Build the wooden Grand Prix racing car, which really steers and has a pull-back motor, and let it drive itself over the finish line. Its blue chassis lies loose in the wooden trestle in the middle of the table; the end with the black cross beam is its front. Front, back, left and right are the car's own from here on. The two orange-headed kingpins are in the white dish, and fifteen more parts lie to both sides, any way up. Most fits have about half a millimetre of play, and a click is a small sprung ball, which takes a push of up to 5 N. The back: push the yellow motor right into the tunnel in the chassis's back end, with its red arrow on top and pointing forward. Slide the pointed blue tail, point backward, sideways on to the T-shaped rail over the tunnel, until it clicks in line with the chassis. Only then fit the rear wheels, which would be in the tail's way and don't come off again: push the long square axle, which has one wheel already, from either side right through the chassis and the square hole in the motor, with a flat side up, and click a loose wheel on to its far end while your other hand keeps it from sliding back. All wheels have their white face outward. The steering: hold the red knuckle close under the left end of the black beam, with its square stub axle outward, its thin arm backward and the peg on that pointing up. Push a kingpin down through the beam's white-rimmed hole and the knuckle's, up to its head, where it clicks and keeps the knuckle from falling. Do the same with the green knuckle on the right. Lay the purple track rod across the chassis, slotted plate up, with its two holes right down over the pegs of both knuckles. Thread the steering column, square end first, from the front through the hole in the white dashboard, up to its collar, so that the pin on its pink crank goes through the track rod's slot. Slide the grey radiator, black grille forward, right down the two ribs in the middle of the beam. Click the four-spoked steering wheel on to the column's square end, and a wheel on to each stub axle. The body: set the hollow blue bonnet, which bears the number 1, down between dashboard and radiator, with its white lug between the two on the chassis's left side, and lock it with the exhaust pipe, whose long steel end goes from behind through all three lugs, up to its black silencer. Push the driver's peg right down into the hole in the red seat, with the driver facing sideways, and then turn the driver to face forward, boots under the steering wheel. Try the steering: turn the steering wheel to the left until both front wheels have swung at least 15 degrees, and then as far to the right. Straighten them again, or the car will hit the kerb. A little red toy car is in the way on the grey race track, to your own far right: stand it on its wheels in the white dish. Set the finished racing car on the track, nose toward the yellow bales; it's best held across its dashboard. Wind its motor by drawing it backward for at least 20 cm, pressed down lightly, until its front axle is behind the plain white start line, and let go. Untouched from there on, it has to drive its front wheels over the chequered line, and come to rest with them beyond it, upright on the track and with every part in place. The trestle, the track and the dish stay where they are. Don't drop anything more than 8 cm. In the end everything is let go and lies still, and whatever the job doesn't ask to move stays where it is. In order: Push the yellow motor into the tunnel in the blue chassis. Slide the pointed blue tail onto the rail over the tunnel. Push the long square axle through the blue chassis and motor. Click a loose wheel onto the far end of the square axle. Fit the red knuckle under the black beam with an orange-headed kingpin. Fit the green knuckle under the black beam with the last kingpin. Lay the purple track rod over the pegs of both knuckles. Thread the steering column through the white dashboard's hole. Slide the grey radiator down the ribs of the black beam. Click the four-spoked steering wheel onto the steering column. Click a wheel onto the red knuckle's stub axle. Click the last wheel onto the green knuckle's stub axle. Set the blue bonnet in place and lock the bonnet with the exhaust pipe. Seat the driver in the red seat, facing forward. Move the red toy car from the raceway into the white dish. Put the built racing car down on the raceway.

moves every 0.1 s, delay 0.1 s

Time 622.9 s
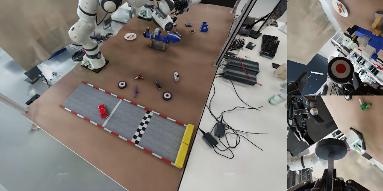C556 R537642584492514599449585484013e447571479 L556645602409514462538566435087e558560697

R507495512503495497490
R506495511503496498490
R505495510502496498490
R505495510502496498490
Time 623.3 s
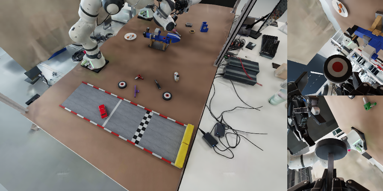C556 R539642587490513599451586484013e449574480 L556645602409514462538566435087e558560697

R505495509502497498490
R504495507502497499490
R504495504
R504495502
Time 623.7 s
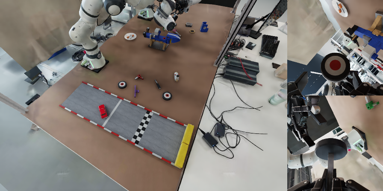C556 R539642589489512599452586484013e450575480 L556645602409514462538566435087e558560697

R503494501
R503494501
R502494501
R501494501
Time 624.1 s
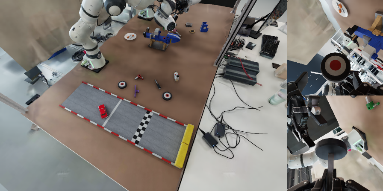C556 R540642589489512599453587484013e451576480 L556645602409514462538566435087e558560697

R501496501
R500498501
hold
hold
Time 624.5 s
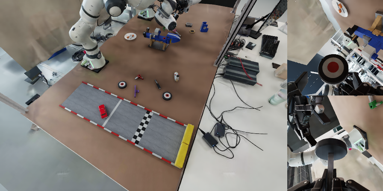C556 R540641589488511599454587484013e451576481 L556645602409514462538566435087e558560697

hold
hold
hold
L493501496
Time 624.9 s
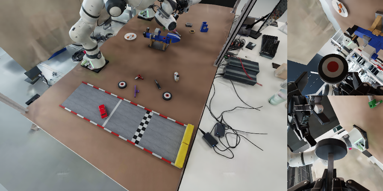C556 R540641589487511599453587484013e452577481 L556645602409514462538566435087e558560697

L486502491500501500500
L479503489
L477503488
L478503489
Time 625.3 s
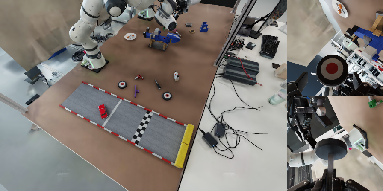C556 R540641589487511599453587484013e452577481 L552646600408516464537566435087e557560696

L483501492
L487499493500497502500
L489498493499497502500
L489498493499497502500
